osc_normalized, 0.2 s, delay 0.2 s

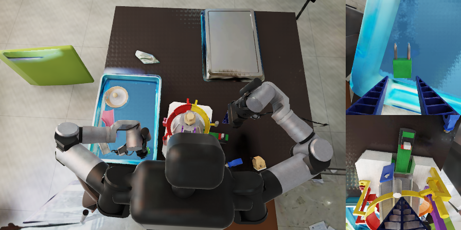R 336 -197 260, -3 26 -97, -100 -6 1, 0. L 227 203 76, -2 2 -100, 93 36 -1, 47. Camera -47 22 1341, 35 2 -94, 4 -100 -1

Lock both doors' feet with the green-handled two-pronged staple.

[0.000, 0.000, 0.000, 0.000, 0.000, 0.000, 1.00, -0.005, 0.001, -0.078, 0.001, 0.012, -0.002, 0.08]
